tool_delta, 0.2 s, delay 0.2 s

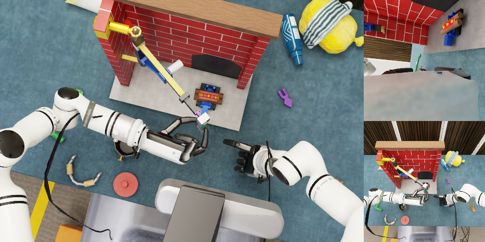R 119 1243 167, -80 27 54, 34 94 3, 36, tips -13 71 129, -12 129 135, -17 90 80, -35 89 75, -54 94 72. L 46 1069 184, 75 25 61, 63 0 -77, 17, tips 20 75 128, 23 116 133, 24 86 78, 40 87 71, 58 93 65. Camera 1360, 0 98 18, 100 0 0

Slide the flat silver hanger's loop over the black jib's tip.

R500500500500500500507t500500500i500500500m500500500l500500500 L500489500500500500483t500500500r500500500
